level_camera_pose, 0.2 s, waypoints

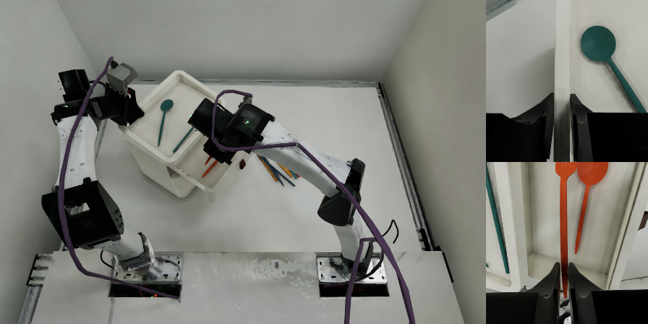R -64 700 436, -16 84 53, 80 42 -43, 6. L -293 697 575, 48 52 70, 83 -2 -56, 16. Camera 964, 2 87 50, 100 -2 0
R484675359484584553580542457006 L427674394548552570583498444016

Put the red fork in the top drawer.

R481682361488585552580539455000 L427674394548552570583498444000
